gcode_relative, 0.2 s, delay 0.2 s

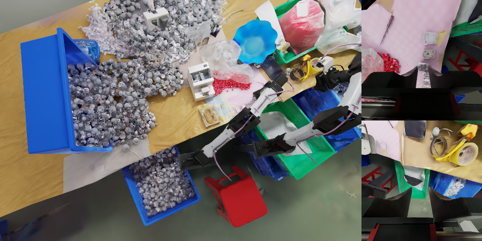R 286 -468 191, 30 13 -94, 48 -87 4, 50. L 301 -193 29, 10 -23 -97, -97 -26 -4, 31. Camera 67 323 1117, 16 -2 -99, -16 -99 0

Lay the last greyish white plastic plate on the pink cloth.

T1 G91 G1 X0.0 Y0.0 Z0.0 A0.0 B0.0 C0.0 S50.4
T2 G91 G1 X0.7 Y0.2 Z0.6 A0.0 B0.0 C0.0 S20.5
